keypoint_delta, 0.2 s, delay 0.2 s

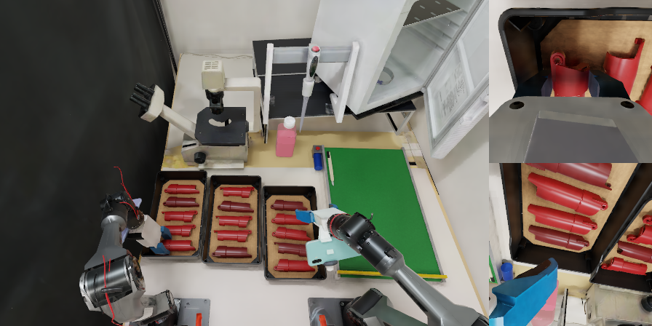R 204 856 394, -11 87 49, -97 0 -23, 86. L -281 977 325, 16 99 0, -1 0 100, 36. Camera 1007, -2 83 56, 100 2 0

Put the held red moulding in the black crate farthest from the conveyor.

R500500500504500501496500499 L497507503496501496495501505
